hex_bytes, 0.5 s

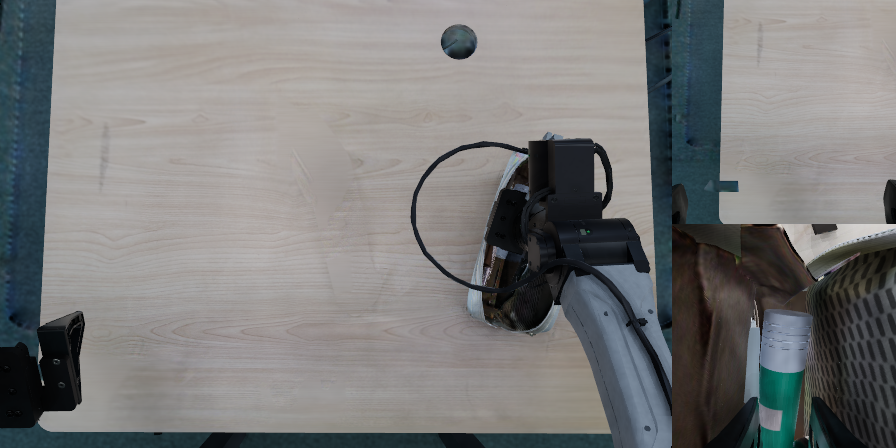R 222 811 85, 4 97 22, 96 3 -29, 26. L -272 548 -31, 0 88 47, 100 -1 2, 98. Camera 860, -1 100 10, 100 1 0

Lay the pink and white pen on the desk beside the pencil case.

78477B7568A87117D5D5A800800800800800800000
